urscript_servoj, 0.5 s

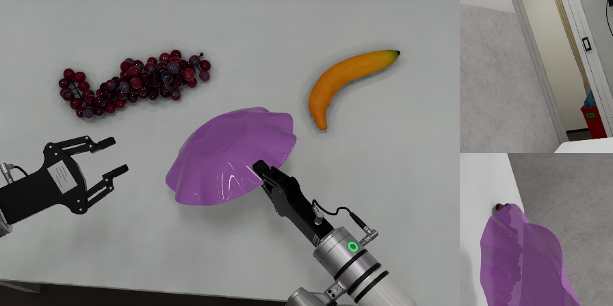R joints 22 112 34 49 -153 -39 -72, 426 5 163, 66 74 -13, 16 3 99, 4. L joints 5 -96 85 71 -133 -73 121, 372 180 302, 58 -82 -1, -78 -55 -28, 30. Camera 180 10 984, 30 5 -95, 15 -99 0
servoj([0.3917, 1.9630, 0.5862, 0.8575, -2.6712, -0.6813, -1.2548]) # right
rq_move(240) # right
servoj([0.0808, -1.6799, 1.4896, 1.2410, -2.3148, -1.2674, 2.1068]) # left
rq_move(136) # left

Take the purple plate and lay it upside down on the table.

servoj([0.4099, 2.0176, 0.5816, 0.7357, -2.6829, -0.7550, -1.2590]) # right
rq_move(255) # right
rq_move(133) # left
